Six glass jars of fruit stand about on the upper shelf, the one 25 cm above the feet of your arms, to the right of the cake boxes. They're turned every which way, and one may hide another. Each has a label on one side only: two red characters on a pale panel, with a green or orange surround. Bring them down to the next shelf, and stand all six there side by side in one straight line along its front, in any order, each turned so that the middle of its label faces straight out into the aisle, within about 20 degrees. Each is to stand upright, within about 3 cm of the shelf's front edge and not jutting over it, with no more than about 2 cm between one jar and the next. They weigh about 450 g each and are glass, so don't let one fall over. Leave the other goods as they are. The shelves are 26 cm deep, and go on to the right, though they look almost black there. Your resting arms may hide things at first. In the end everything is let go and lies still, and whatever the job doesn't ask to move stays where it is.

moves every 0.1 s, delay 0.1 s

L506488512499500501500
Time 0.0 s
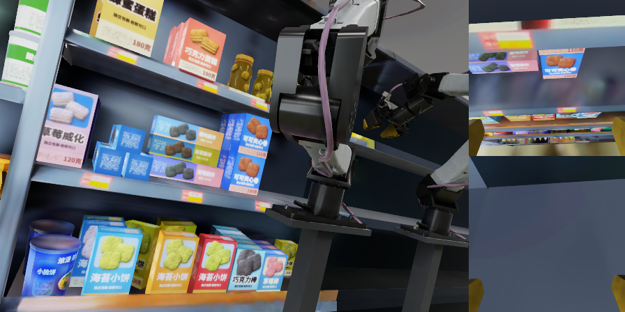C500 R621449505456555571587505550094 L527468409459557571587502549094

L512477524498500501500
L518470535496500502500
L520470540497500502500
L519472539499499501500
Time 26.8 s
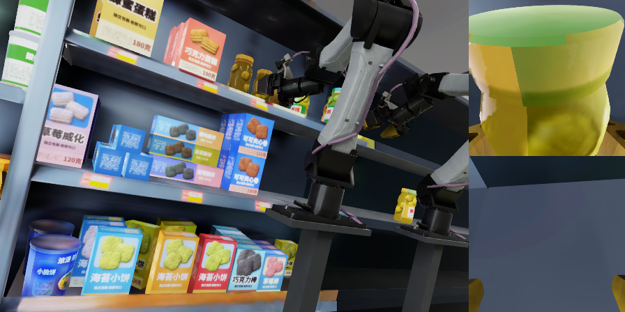C500 R621449505456555571587505550094 L509446475419524554556505582062

L499479499508498501490
L499483498507498501490
L499487498506499501490
L499491498505499501490
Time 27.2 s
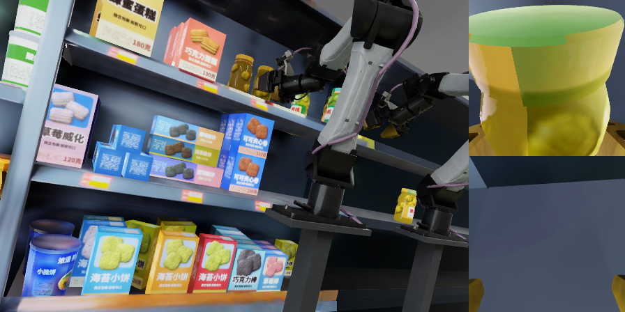C500 R621449505456555571587505550094 L509443476419521554556503583062

L499493498504499500490
L500495497
L500498498
hold
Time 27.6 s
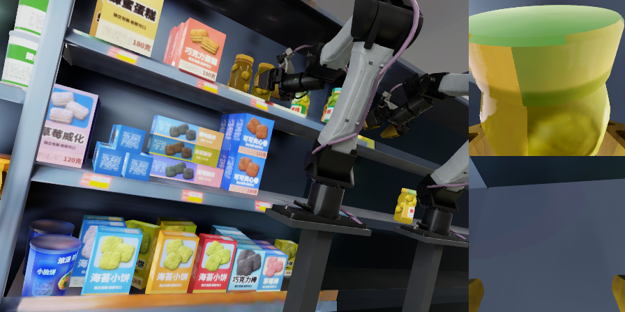C500 R621449505456555571587505550094 L508441475418519554555500583062

hold
hold
hold
hold
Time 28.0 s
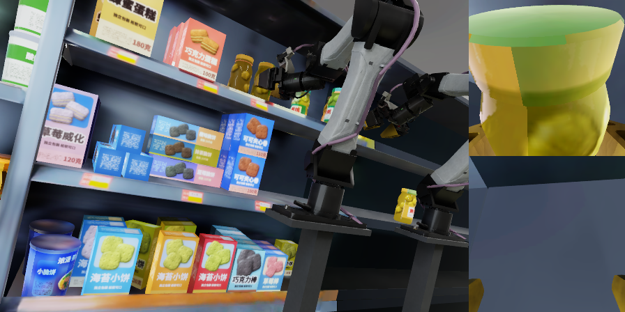C500 R621449505456555571587505550094 L508441475418519554555499584062

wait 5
L512506496496504500490
L524511492494507500490
L536510486494511500490
L541512483493513500490
L541513481493513501490
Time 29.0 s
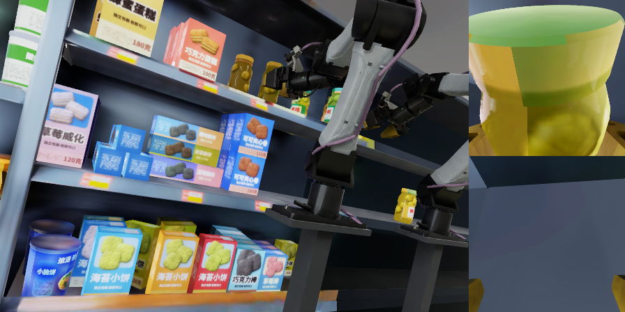C500 R621449505456555571587505550094 L516439473423519561562499578062

L525516487492508501490
L525518487492508501490
L529519487491509502490
L538518483492512502490
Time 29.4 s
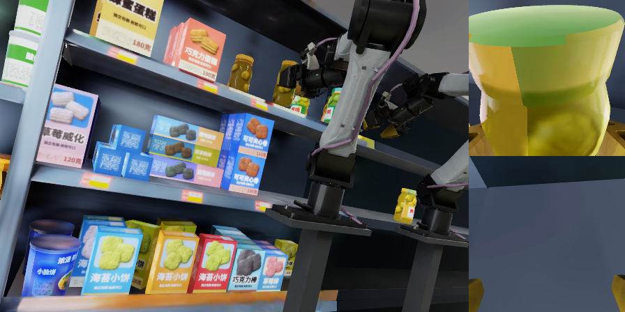C500 R621449505456555571587505550094 L527438469432518571572499570062

L529516487493510502490
L525515486493509502490
L527517485493509503490
L536518484492512504490
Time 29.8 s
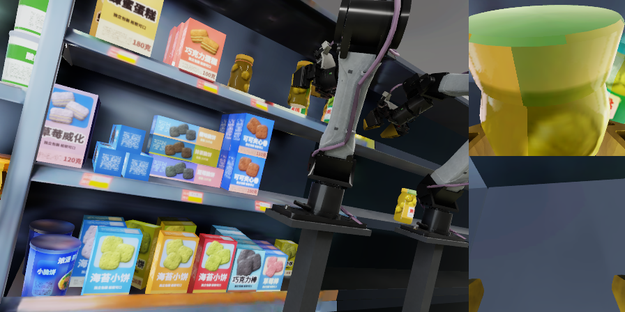C500 R621449505456555571587505550094 L539437465443518580581498559062

L540518483493515504490
L537518483493514504490
L532518484493512505490
L533519486494512505490
